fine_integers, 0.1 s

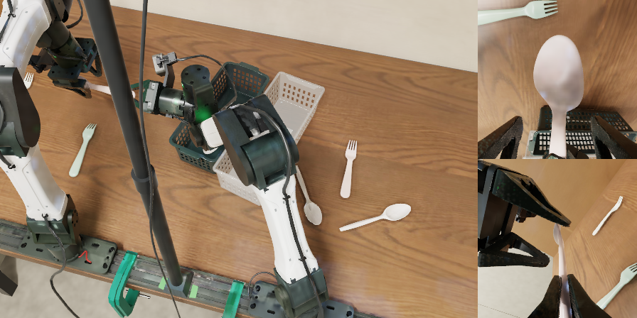R 316 219 185, -1 100 -1, 55 0 -84, 7. L 311 291 198, 12 -18 -98, 99 1 12, 57. Camera -278 -197 977, 52 14 -84, 26 -97 0
31620,21919,18479,-15284,-4679,-4442,718,31092,29088,19790,20740,20632,-683,5666

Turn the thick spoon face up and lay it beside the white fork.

31602,21915,18556,-13784,-9143,-8945,0,31032,29194,19104,21076,21065,-243,5783
